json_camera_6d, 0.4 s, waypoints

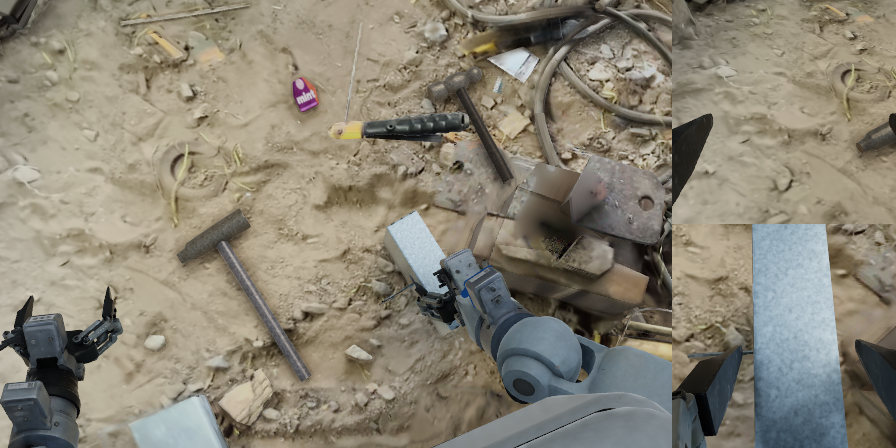R 153 73 1226, -28 -29 92, 86 -50 11, 73. L -357 91 1102, -10 -69 72, 99 -12 3, 101. Camera 1332, 0 -22 -98
{"right": {"position": [0.153, 0.073, 1.226], "rotation": [-0.422, -0.820, -0.387, 0.861, -0.496, 0.113], "gripper": 0.073}, "left": {"position": [-0.357, 0.091, 1.102], "rotation": [-0.066, -0.718, -0.693, 0.993, -0.118, 0.028], "gripper": 0.101}}

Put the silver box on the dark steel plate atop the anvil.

{"right": {"position": [0.143, 0.065, 1.255], "rotation": [-0.419, -0.821, -0.387, 0.862, -0.494, 0.116], "gripper": 0.072}, "left": {"position": [-0.357, 0.091, 1.102], "rotation": [-0.066, -0.718, -0.693, 0.993, -0.118, 0.028], "gripper": 0.101}}
